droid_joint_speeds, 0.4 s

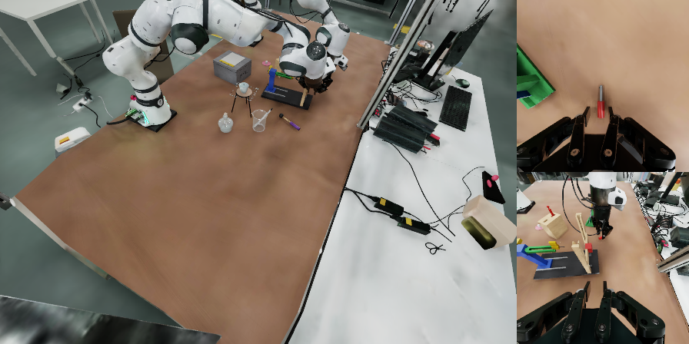R joints 2 47 30 -79 15 133 -80, 679 -109 186, -2 57 -82, 100 4 0, 30. L joints -31 57 7 -70 -10 124 -65, 672 203 28, -4 -2 -100, 71 -71 -1, 42. Camera 860 -1147 876, -22 54 -81, 89 46 7

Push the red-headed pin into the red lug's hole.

[0.00, 0.00, 0.00, 0.00, 0.00, 0.00, 0.00, 0.66, 0.00, 0.00, 0.00, 0.00, 0.00, 0.00, 0.00, 0.52]
